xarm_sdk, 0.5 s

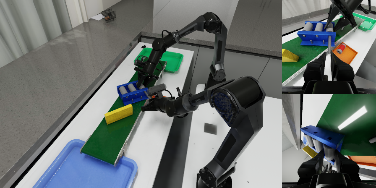R 366 -73 109, 21 62 -76, -58 -55 -60, 30. L 284 19 108, 57 -61 -55, -73 -68 0, 9. Camera 152 588 683, 23 -70 -67, -95 -31 0
right.set_servo_cartesian([365.9, -72.6, 109.3, -141.5, 13.8, -35.7])
right.set_gripper_position(252)
left.set_servo_cartesian([284.2, 19.5, 107.8, -179.5, -56.3, -47.6])
left.set_gripper_position(80)

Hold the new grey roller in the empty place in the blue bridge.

right.set_servo_cartesian([366.4, -73.9, 109.3, -141.7, 14.1, -35.8])
right.set_gripper_position(0)
left.set_servo_cartesian([306.2, -4.7, 108.5, -179.3, -55.9, -47.7])
left.set_gripper_position(0)
